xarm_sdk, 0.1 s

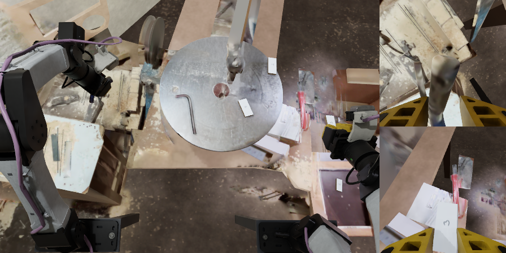R 268 -371 -31, 75 9 -65, 10 -100 -3, 20. L 431 281 -149, 12 -12 -99, -60 -80 2, 28. Camera 81 7 627, 27 -1 -96, 1 -100 1
right.set_servo_cartesian([268.5, -371.0, -30.9, -177.6, -49.3, 3.6])
right.set_gripper_position(183)
left.set_servo_cartesian([431.3, 280.8, -148.9, 178.7, -9.7, -36.9])
left.set_gripper_position(252)

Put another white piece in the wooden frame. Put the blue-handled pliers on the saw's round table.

right.set_servo_cartesian([252.5, -391.1, -56.5, -179.1, -48.3, 4.2])
right.set_gripper_position(0)
left.set_servo_cartesian([437.5, 252.1, -92.7, 179.1, -11.9, -36.0])
left.set_gripper_position(0)
